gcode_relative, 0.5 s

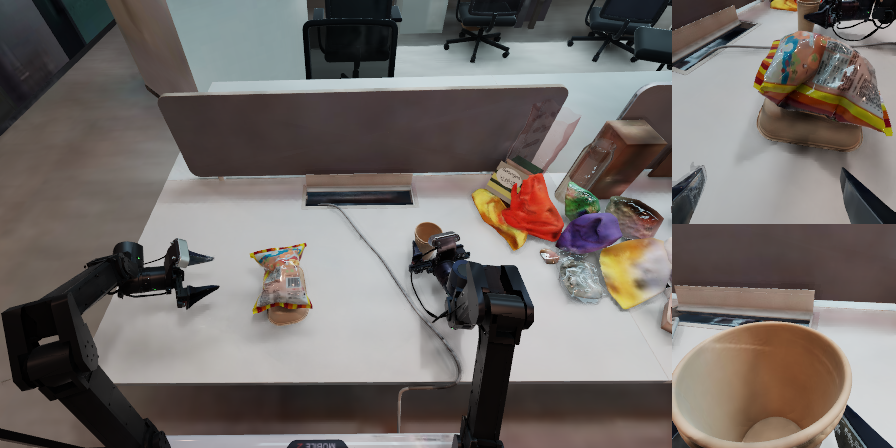R 525 -308 60, 96 24 -11, 24 -97 -1, 76. L 388 266 127, 35 -86 -38, -92 -39 3, 87. Camera -56 -69 853, 64 2 -77, 0 -100 -3

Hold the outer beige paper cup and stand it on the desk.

T1 G91 G1 X0.7 Y0.1 Z-0.7 A-0.1 B0.2 C0.1 S65.6
T2 G91 G1 X0.0 Y0.0 Z0.0 A0.0 B0.0 C0.0 S87.7
